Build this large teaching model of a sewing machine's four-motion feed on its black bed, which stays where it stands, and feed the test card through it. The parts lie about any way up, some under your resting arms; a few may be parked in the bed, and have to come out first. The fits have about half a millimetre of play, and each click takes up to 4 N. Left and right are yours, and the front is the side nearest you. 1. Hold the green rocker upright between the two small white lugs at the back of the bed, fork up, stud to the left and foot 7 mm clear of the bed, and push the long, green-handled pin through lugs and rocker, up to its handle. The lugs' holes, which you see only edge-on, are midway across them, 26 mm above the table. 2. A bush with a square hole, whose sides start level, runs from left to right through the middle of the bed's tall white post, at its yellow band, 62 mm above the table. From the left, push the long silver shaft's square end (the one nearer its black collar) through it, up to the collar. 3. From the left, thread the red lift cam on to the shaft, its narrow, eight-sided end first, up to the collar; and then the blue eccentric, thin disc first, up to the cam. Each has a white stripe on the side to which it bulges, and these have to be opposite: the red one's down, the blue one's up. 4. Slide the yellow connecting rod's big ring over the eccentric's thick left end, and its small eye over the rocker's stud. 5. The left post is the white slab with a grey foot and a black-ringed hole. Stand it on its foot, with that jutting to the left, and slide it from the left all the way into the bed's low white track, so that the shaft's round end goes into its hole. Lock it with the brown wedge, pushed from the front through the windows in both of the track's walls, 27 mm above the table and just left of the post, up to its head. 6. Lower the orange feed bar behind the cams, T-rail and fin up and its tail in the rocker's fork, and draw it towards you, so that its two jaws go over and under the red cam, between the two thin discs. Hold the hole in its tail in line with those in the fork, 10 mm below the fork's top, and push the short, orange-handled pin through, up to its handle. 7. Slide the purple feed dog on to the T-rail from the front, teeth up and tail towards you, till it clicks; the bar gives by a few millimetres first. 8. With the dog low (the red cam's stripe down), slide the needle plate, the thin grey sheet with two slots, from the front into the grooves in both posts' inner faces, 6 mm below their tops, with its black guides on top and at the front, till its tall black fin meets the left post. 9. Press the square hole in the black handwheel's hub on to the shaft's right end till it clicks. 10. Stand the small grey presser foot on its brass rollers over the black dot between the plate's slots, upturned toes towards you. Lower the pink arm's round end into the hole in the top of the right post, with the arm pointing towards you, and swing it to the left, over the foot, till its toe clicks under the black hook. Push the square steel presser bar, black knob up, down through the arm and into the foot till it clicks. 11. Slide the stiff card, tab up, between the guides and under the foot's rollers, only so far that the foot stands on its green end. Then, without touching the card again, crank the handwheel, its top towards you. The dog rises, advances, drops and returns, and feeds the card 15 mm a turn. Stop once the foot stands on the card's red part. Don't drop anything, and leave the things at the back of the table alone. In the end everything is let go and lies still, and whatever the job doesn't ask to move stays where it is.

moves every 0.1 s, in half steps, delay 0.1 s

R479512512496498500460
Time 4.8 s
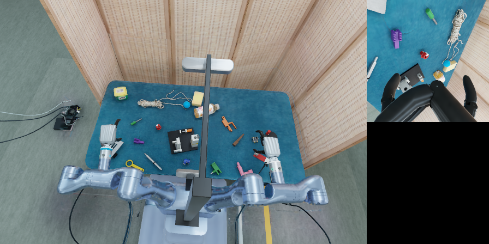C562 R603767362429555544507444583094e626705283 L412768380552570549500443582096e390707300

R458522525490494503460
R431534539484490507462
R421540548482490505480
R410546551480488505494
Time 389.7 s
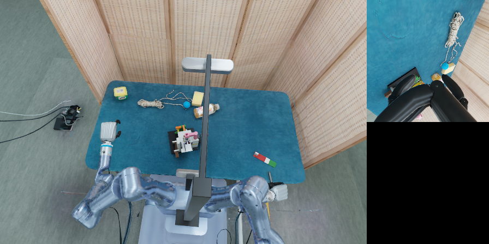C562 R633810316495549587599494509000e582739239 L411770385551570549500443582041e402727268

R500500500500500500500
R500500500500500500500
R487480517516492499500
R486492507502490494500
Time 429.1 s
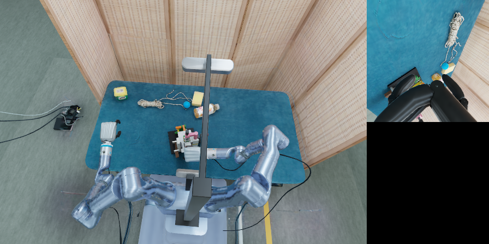C562 R512791350500600501401500483008e598699336 L411770385551570549500443582042e402727268

hold
hold
R500498498500500500517
R500498500500500500517
R500500500500500500509
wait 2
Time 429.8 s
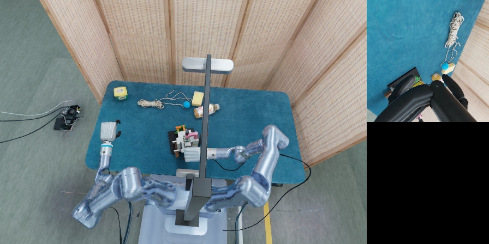C562 R512791350499600501401499483016e598698335 L411770385551570549500443582042e402727268

hold
R504496496
R505490492
R511482483
R512476479
R514474477
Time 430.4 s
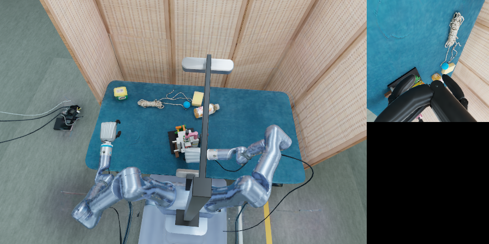C562 R514788347499600501402500483016e600696334 L411770385551570549500443582042e402727268

R516472477
R513480483
R509488489
R506496496
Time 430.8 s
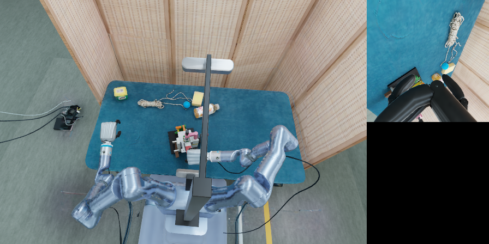C562 R516783344499600501401499483016e603692332 L411770385551570549500443582042e402727268

hold
hold
hold
R526498504499510508500 L524514502498506500540
